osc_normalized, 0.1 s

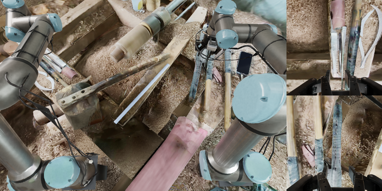R 596 -297 164, 0 0 -100, 29 96 0, 54. L 712 653 198, 19 21 -96, -76 65 -1, 39. Camera -17 48 968, 42 1 -91, -2 -100 -2

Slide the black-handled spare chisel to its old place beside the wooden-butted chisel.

[0.000, 0.000, 0.038, 0.000, 0.000, 0.000, -0.24, 0.000, 0.000, 0.000, 0.000, 0.000, 0.000, 0.11]
